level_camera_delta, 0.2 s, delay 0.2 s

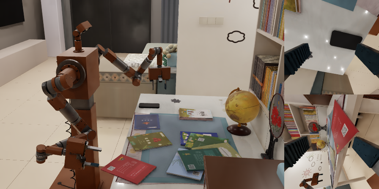R -226 821 1312, 98 17 -1, -17 98 -1, 84. L 129 724 2134, 1 100 0, -99 1 -15, 88. Base. Head 0 52. Camera 877, 0 34 94, 100 0 0

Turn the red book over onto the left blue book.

R509521507501502500498 L500500500500500500499 E500499
